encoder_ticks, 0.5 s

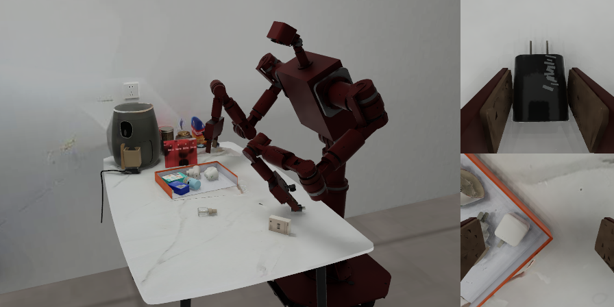R joints 161 -96 -91 -103 -15 137 31, 372 -289 120, 12 -10 -99, -62 -78 0, 74. L joints 3 79 -6 -89 -94 110 118, 199 252 35, -61 23 -76, 35 94 0, 35. Camera 986 1678 841, -32 -88 -34, -94 34 0
3877,955,1016,878,1875,3610,2399,74,2079,2945,1983,1041,977,3300,3396,35

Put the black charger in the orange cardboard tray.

3877,955,1016,878,1875,3610,2399,74,2057,2940,1959,1009,942,3324,3362,25
